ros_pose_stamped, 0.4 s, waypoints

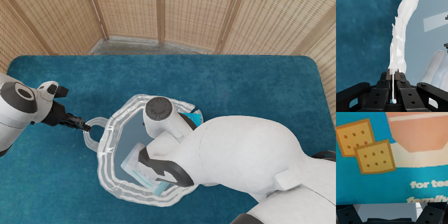R 433 27 15, 1 1 -100, -100 3 -1, 68. L 422 289 108, -8 -55 -83, -12 -82 55, 2. Camera 232 -7 856, 35 1 -94, 8 -100 2
right_pose: {position: {x: 0.4329, y: 0.0275, z: 0.0148}, orientation: {x: -0.697, y: 0.717, z: 0.000, w: 0.008}}
right_gripper: {position: 0.0679}
left_pose: {position: {x: 0.4224, y: 0.2885, z: 0.1077}, orientation: {x: 0.955, y: -0.069, z: -0.021, w: 0.288}}
left_gripper: {position: 0.0019}

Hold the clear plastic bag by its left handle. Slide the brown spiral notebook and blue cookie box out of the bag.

right_pose: {position: {x: 0.4164, y: -0.0402, z: 0.0194}, orientation: {x: -0.707, y: 0.707, z: -0.003, w: 0.001}}
right_gripper: {position: 0.0680}
left_pose: {position: {x: 0.4235, y: 0.2914, z: 0.1097}, orientation: {x: 0.957, y: -0.071, z: -0.021, w: 0.282}}
left_gripper: {position: 0.0002}
